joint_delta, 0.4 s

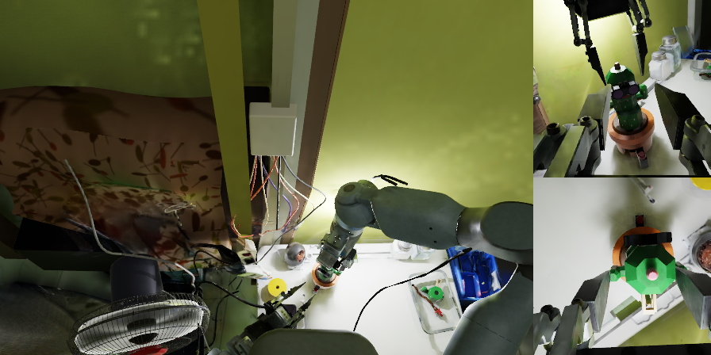R joints -127 -62 71 100 27 6 -55, 404 -120 140, -13 7 -99, 56 83 -2, 55. L joints 91 -57 0 -123 2 -4 4, 320 -50 172, 68 -72 -10, -73 -67 -17, 36. Camera 15 54 1300, 49 1 -87, 2 -100 0

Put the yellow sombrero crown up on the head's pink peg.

R537511533521586439488515 L570587461437606419463499
